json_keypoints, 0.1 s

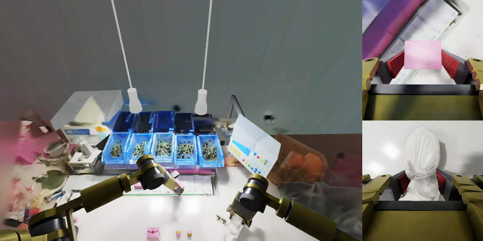R 366 -261 15, 0 1 -100, -63 -78 0, 45. L 504 26 79, 23 -30 -92, -77 -64 1, 64. Base. Camera 59 2 914, 75 0 -66, 0 -100 0
{"right": {"points": [366.1, -261.7, 134.7, 386.3, -235.7, 14.8, 345.8, -286.2, 14.5]}, "left": {"points": [475.5, 61.9, 189.9, 471.3, -0.9, 79.5, 535.9, 52.3, 78.5]}, "base": [0.0, 0.0, 0.000]}

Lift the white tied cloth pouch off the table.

{"right": {"points": [366.2, -261.6, 134.7, 384.1, -238.7, 14.8, 348.3, -283.2, 14.6]}, "left": {"points": [474.3, 75.9, 189.4, 487.7, 17.9, 78.4, 534.6, 78.0, 78.9]}}
